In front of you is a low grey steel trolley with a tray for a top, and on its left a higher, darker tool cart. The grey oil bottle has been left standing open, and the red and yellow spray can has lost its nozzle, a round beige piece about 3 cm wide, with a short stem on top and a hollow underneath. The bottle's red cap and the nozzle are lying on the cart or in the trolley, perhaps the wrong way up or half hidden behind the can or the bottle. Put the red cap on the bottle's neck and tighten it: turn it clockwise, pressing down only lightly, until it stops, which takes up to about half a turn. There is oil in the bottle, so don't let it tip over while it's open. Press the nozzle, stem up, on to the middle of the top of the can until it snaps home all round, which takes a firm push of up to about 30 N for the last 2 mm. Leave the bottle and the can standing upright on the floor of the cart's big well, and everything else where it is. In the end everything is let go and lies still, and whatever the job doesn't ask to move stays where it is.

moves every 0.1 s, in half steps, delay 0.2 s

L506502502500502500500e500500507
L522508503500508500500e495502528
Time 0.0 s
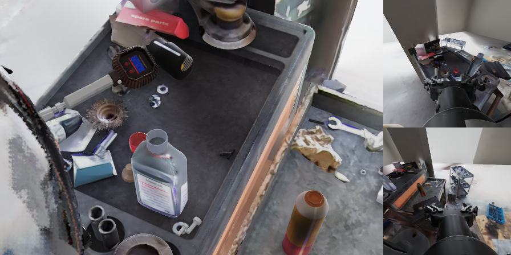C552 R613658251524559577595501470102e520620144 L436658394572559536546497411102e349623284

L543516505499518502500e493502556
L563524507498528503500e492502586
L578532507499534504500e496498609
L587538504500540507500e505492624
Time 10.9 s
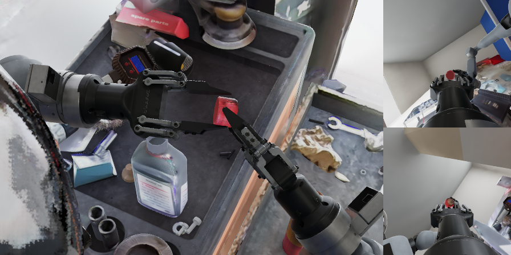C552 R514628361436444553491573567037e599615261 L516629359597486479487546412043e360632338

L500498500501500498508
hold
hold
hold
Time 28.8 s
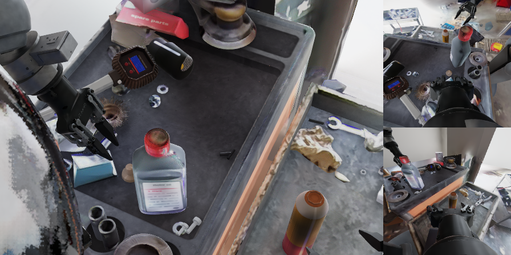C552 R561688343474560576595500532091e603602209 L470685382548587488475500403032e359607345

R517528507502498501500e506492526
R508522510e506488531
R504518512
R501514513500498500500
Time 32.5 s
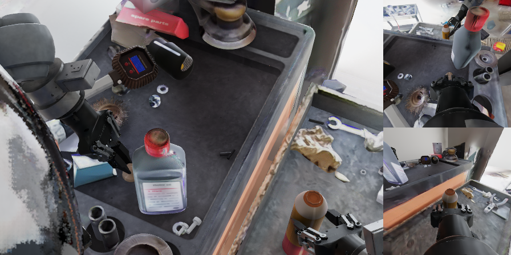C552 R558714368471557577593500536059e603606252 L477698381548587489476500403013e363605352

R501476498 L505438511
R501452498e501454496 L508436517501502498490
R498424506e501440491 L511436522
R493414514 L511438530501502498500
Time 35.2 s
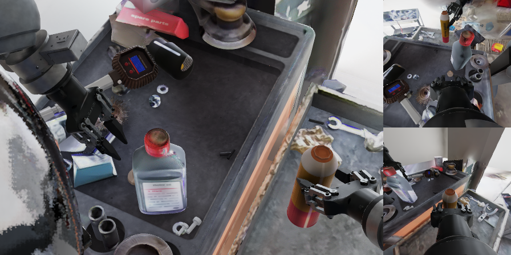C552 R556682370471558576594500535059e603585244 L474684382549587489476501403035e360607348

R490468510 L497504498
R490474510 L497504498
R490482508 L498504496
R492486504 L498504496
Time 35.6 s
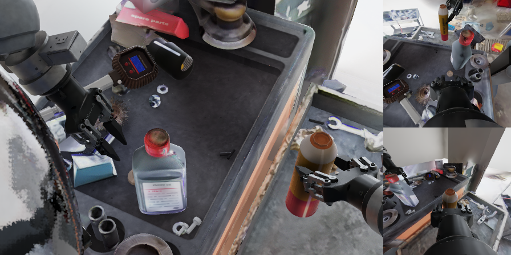C552 R554676372471558576594501535059e602584243 L474685382548587488476501403035e360607348

R497488505
R497490505
R495492504
R495492504
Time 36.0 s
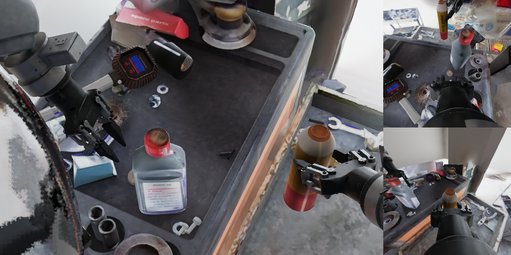C552 R553673373471558576594501535059e602583243 L473685382548587488476500403035e360607347

R495492504
R496492502
R499496502
hold
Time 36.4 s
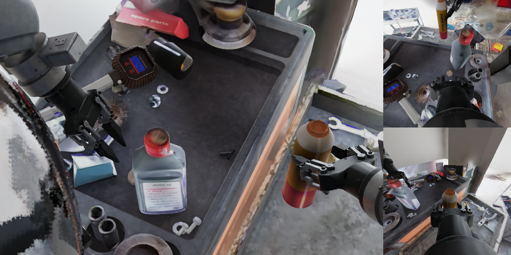C552 R552671374471558576594501535059e602582244 L473685382548587488476500403035e360607347

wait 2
R485480514 L511524495
R471456528 L521548490501498498500
R470450530 L520546485
R467456533 L515532489
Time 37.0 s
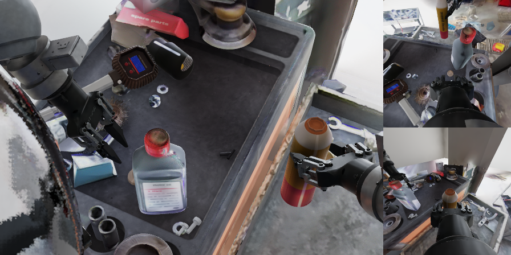C552 R552670374471559575594501535059e601581244 L474687382549587489476501403035e360607348

R465462537 L516526494
R459456542 L513526495
R461460546 L509518497
R459466549 L507512497
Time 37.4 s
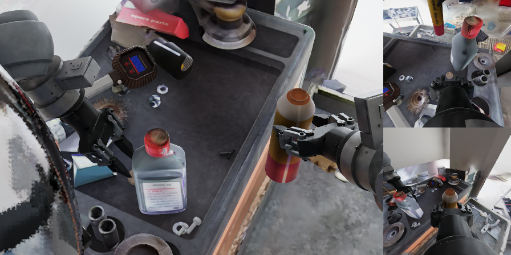C552 R543660382471559576594501535059e599577251 L478695380549586489476501403035e363606351

R458466551 L506508499
R456472554e482504551 L503504499500500500466
R456480557e480510554 L502502501500500500466
R453486555 L502500501500500500476
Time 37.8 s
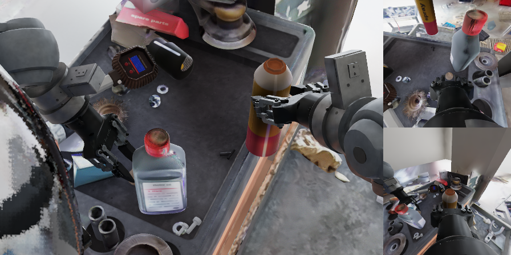C552 R535654390471559576594501535059e595574259 L479698379549587489476501403035e364605353

R453496555 L502500501498500499488
R453504558 L502500501498500499489
R454510553503500499490 L500500500499500502489
R459524549e477538555
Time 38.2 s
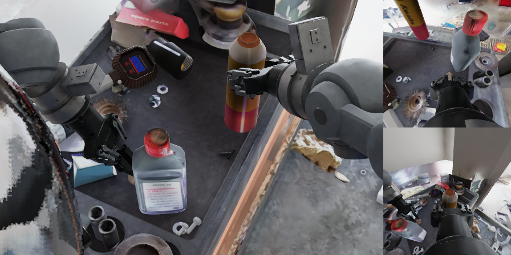C552 R525651402471558576594500535059e590576272 L480698379549586489476501403013e364605353

R462536549e480550554
R463544543
R479524527
R493526514
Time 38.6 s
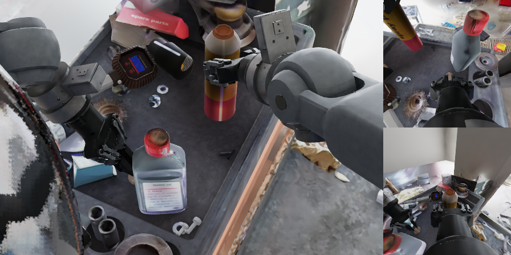C552 R517655411471558577594500535059e585581282 L480698380549587489476501403013e364605353

R499532512e503544509
R495542507e505552511
R495524504
R502516504
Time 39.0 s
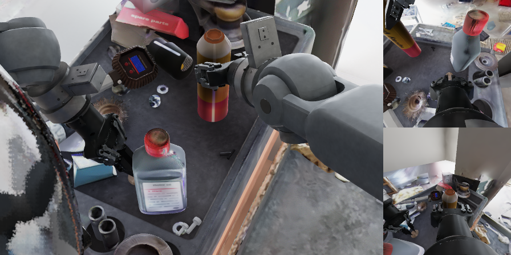C552 R513662414471558577593499536059e583588286 L480698379549587489476501403013e364605353

R502516504
R502522501e504530501
R502520501e506530499
R502512501
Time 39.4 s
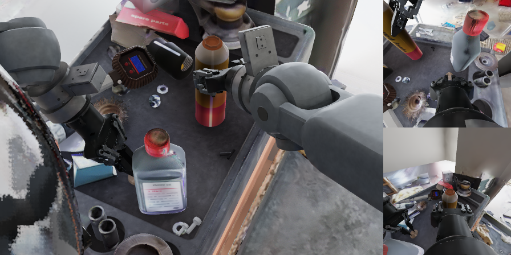C552 R513665415471557577594500535059e583592287 L480698379549587489476501403013e365605353

R506506502
R506508502
R506510502
R506510502
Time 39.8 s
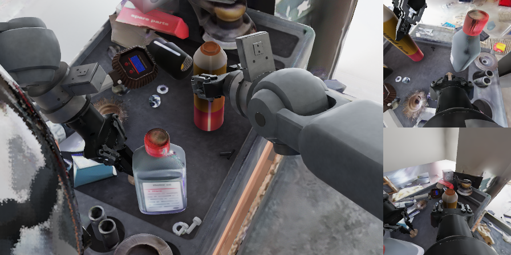C552 R512668415471558576593500536059e584596287 L480698379549587489476501403013e365605353

R507510500
R504510501e504516498
R504508501e504516498
R504504501
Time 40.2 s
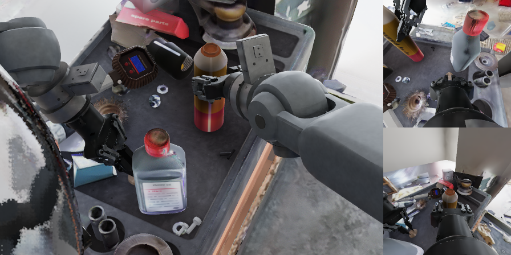C552 R513669415471557577593500535059e584597287 L480698379549587489476501403013e365605353

R506504499
R506504499
R506504499
R506504499
R504504501
R503504499
R503504499
R503504499
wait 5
R503502499498500499534 L500478500
R503502499498500499534 L500456500
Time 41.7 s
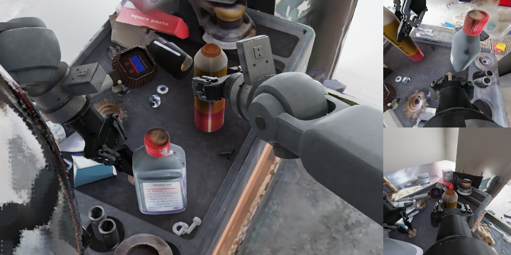C552 R513669415471557577593500536059e584598287 L480698379549587489476501403013e364605353

R500500500500500500529 L506436509
R493496500501498503512 L509430516501502498490
R493496500 L507452515
R501486484 L507456524
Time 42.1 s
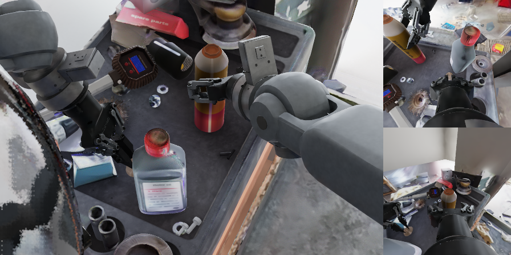C552 R514670415472558577594500535089e585598287 L480689380548587488476500403013e364606352

R509474470 L507446529500502500490
R512466462 L512430540504504498490
R504476473 L507454529
R512460450 L511442541
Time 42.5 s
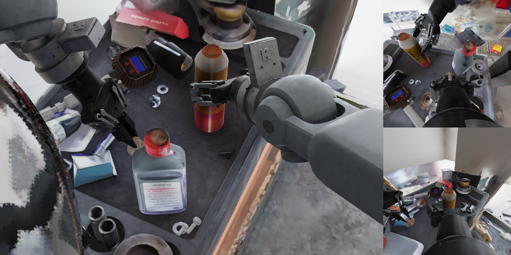C552 R515668411471558576594500535090e587597283 L481678384548587487474500403013e365606354

R523440421 L514420558500502500490
R517450446 L520414570501502498490
R498480482 L517434560
R491500496 L514444553501502498490
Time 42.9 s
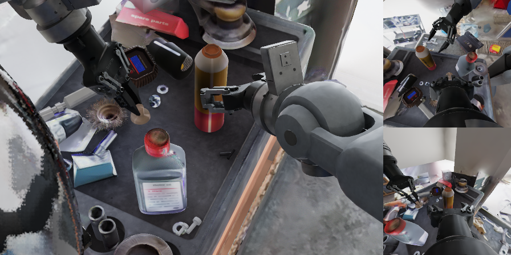C552 R519661402472558576594500535090e592592275 L483667391548587487472500404013e369604358

R494500498 L508460537
R494500498 L512462540
R494500498 L517458546
R496500499 L523446555501502498490
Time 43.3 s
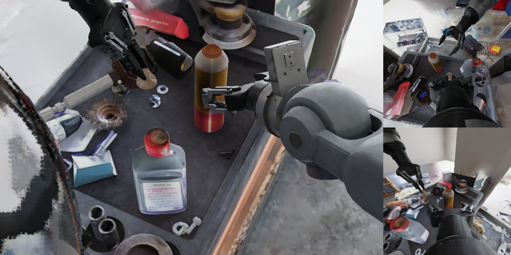C552 R520658400471557577594500535090e594591272 L486655401548586486471500404013e375601365

R496500499 L513464541e528468519
L521470541e532462520
L525478541501502503490
L531474540
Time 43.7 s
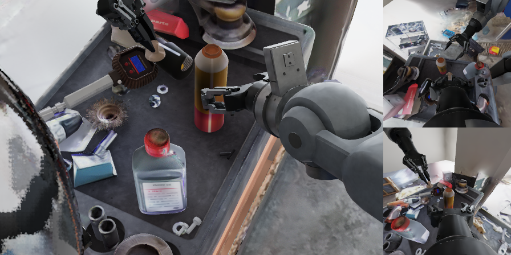C552 R519658400471558576594500535090e594591273 L490647409549586485470501405013e382596370

L523480533
L516486526
L517498514e517470504
L518506505e513468502
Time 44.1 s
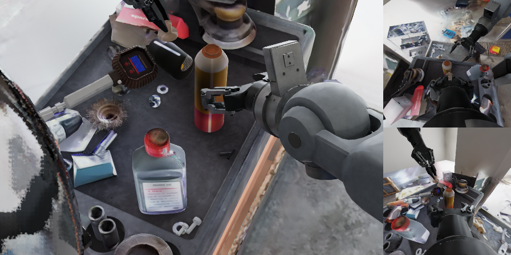C552 R519658400471558576593500536090e594591273 L495643416547587485469501405013e390591374

L512510503
L512506503500502500490
L511506502
L509506501e508480498
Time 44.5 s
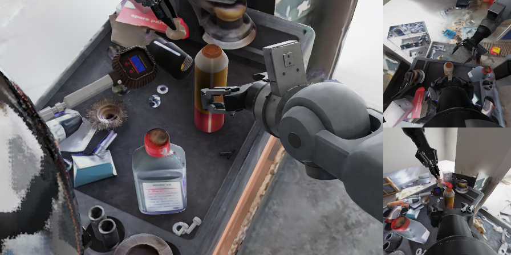C552 R519658400471558576593500536090e594591273 L498643417548587485469501405013e393586375

L509506501e507474497
L507504505
L508504503
L506502502
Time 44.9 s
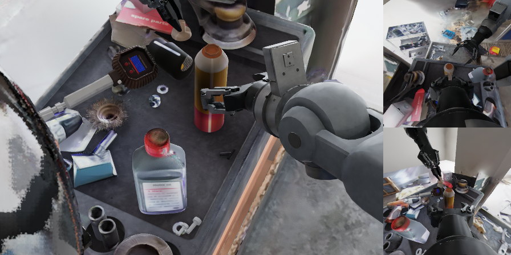C552 R519658400471558576593500536090e594591273 L500644417547587484468500405013e394584375

L504504501
L502502501e501486496
Le501486496
hold
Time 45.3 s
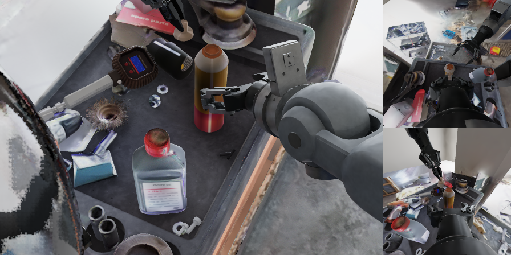C552 R519658400471558576593500536090e594591273 L501644417548587484468500405013e395583375

hold
hold
hold
L523500491
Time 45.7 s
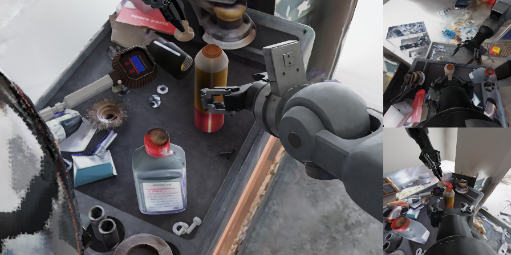C552 R519658400471558576593500536090e594591273 L501644417547587484468500405013e396581375

L547500481
L558506472
L552510473
L535508480e523472501
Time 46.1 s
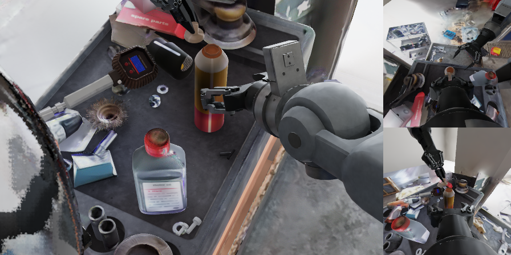C552 R519658400471558576593500536090e594591273 L507644415548587485469501405013e398580376

L517510490e513470495
L500514500
L497516501
L499512497
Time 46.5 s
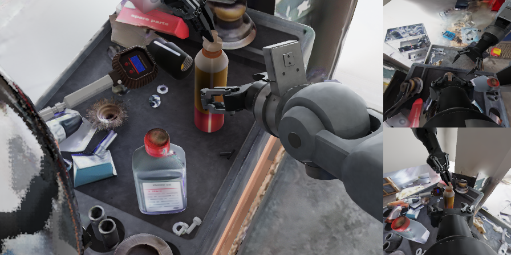C552 R519658400471558576593500536090e594591273 L513646413548586485468501405013e403576376

L499512497
L499510497e503482495
L496516499e505478493
L493518500
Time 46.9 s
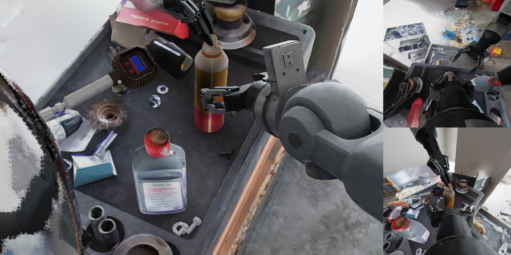C552 R519658400471558576593500536090e594591273 L513648412548586484468500405013e403576376

L493520500
L491522499499500504490
L488526499498500506490e508486498
L487528498498498506490e511484498
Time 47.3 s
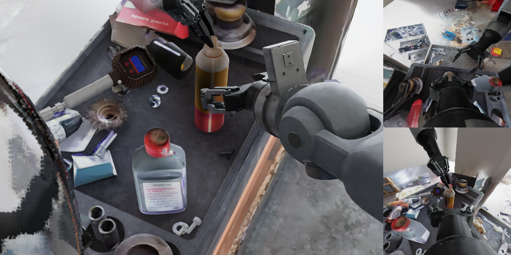C552 R519658400471558576593500536090e594591273 L514649412549586485468501405013e403574375

L484532501501498516490
L486532500504500522490
L483530500498500503490
L478530500489498480490
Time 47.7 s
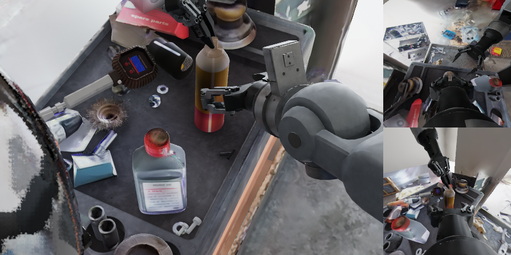C552 R519658400471558576593500536090e594591273 L514649412546588485468501405013e404571375

L480530501493496493490e478510497
L488530497501498516490e526470498
L487530498505500518490
L482530502500500510490
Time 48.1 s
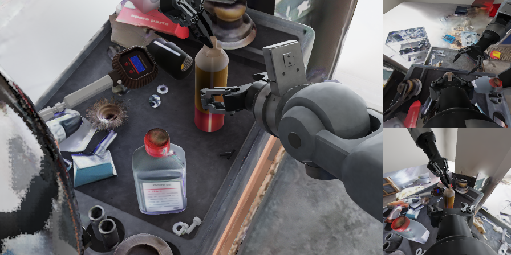C552 R519658400471558576593500536090e594591273 L514649412551584483468501405013e402572375

L481530499500498507490
L481530499500498507490
L483528500498498506490
L483528500497500508490
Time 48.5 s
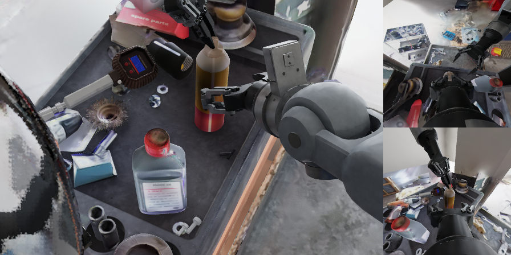C552 R519658400471558576593500536090e594591273 L514649412549586485468501405013e405569374

L483528500497500508490
L483528500498498506490
L484528499498498506490
L484528499498498506490
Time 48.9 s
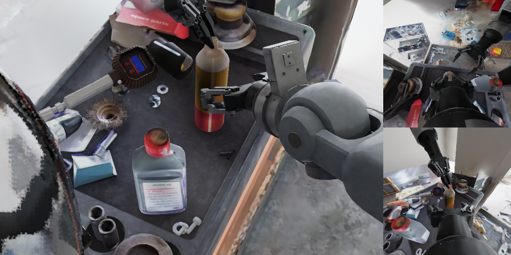C552 R519658400471558576593500536090e594591273 L514649412548586484468501405013e405569374

L484528499500500507490
L484528499500500507490
L484528499500500507490
L488520499499500504490
L493510500501500503490
L494506498
L496502499500500500490
L496502499
L497502501e503488495
L498502499501500503529e506486495
L497504501501500503529
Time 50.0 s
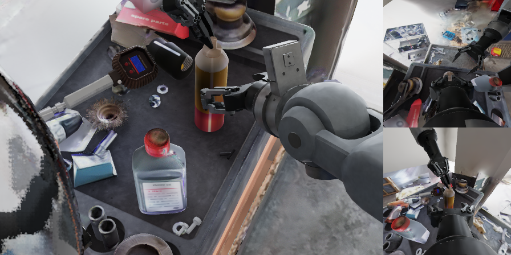C552 R519658400471558576593500536091e594591273 L513649412549586484468501405013e405569374

L497502501500500500524
L498502499500500500508
hold
hold
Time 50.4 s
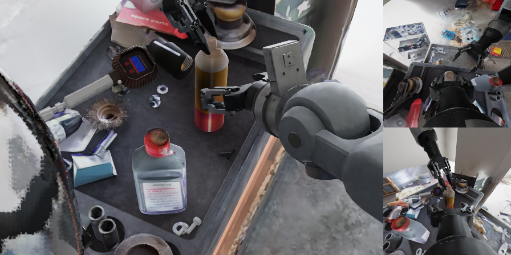C552 R519658400471558576593500536091e594591273 L513650413548586484468501405040e405568374

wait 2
L489480505
L477460509
L459452518
L443460524
L449472521e476486481
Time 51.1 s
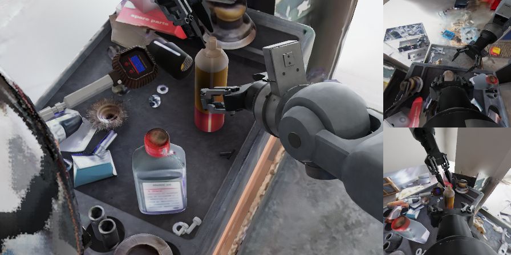C552 R519658400471558576593500536091e594591273 L510645413547587484467501406041e403566372

L460474516e485482483
L461474515
L456484518
L455496520
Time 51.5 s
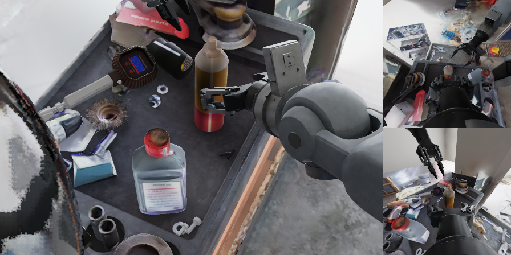C552 R519658400471558576593500536091e594591273 L500639416548587484467501405041e399565369

L460502516
L468500512
L477500509e494490491
L481500506e498486492
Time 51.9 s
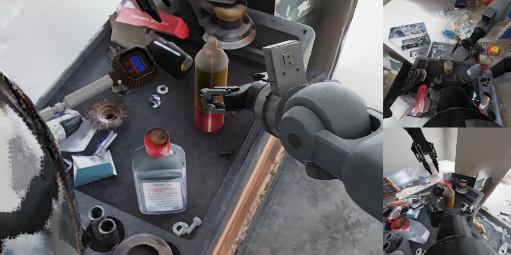C552 R519658400471558576593500536091e594591273 L493638419548587484468501405041e395566368

L484502509
L485502507
L488502504
L488500504
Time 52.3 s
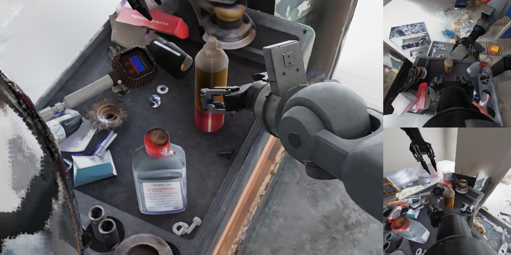C552 R519658400471558576593500536091e594591273 L489638420548587485468501405041e394564366

L489500505
L489502505e502488494
L489502505e505486493
L492500504
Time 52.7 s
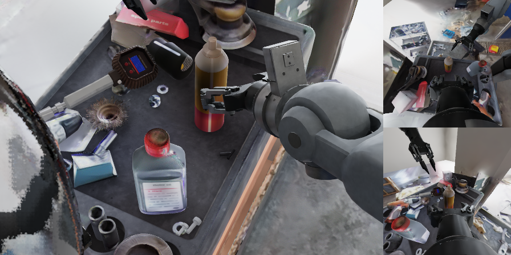C552 R519658400471558576593500536091e594591273 L487638421548586484468501405041e393565366

hold
hold
hold
hold
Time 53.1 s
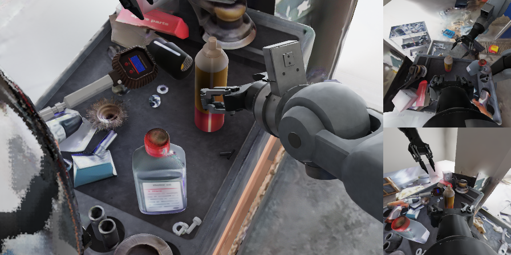C552 R519658400471558576593500536091e594591273 L486639421548587485468501405041e393563365

hold
hold
hold
hold
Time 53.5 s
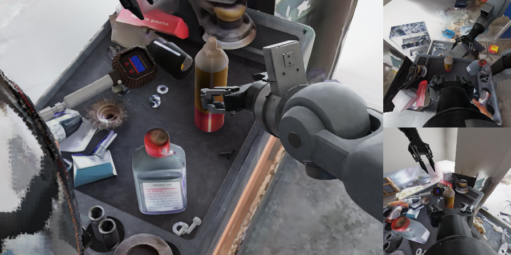C552 R519658400471558576593500536091e594591273 L486639422548587485468501405041e393563365

hold
hold
hold
hold
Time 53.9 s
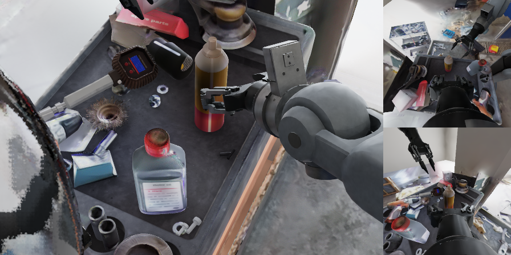C552 R519658400471558576593500536091e594591273 L486638422548587485468501405041e393563365

hold
hold
hold
hold
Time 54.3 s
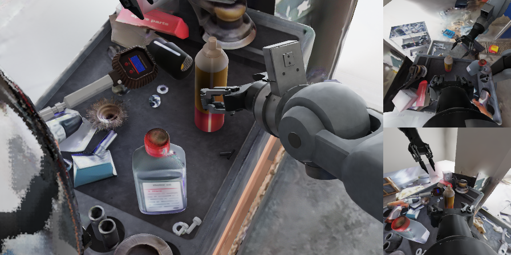C552 R519658400471558576593500536091e594591273 L486638422548587485468501405041e393563365

done
